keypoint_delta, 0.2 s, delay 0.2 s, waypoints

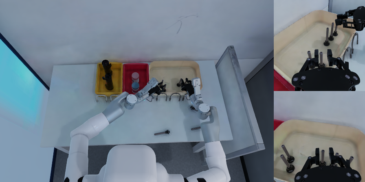R 306 1122 608, -24 29 93, 96 -4 26, 22. L 157 1121 578, 77 27 58, 59 3 -80, 19. Camera 1262, 0 90 43, 100 0 0

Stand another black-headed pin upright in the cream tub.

R494496506498511495506495502 L494502494505504488505493498
